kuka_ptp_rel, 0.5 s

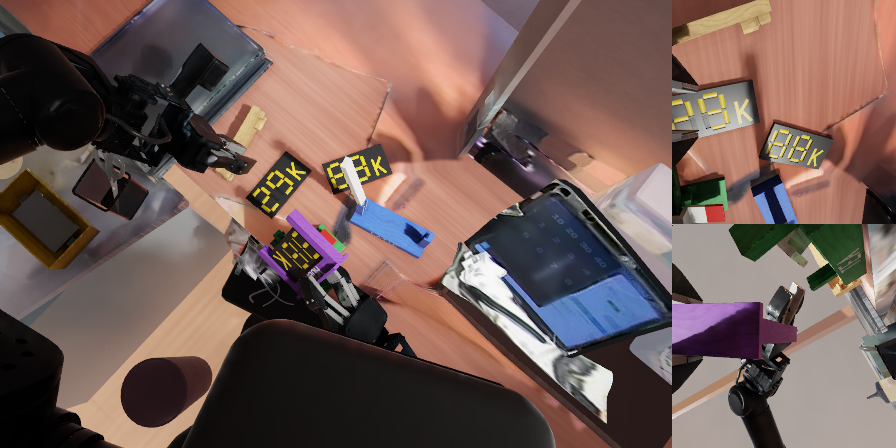R joints -2 -28 83 -82 133 56 -12, 211 74 133, 52 81 29, -80 34 49, 34. L joints -25 74 -45 -113 82 52 -9, 354 256 109, 18 -53 -83, -54 -76 36, 29. Camera 154 28 853, 19 6 -98, 31 -95 0

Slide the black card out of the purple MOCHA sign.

R: GRIP(0.0)
L: PTP_REL {A1 3.45, A2 -1.53, A3 -4.64, A4 7.82, A5 -21.32, A6 -24.07, A7 -43.11}
L: GRIP(28.1)
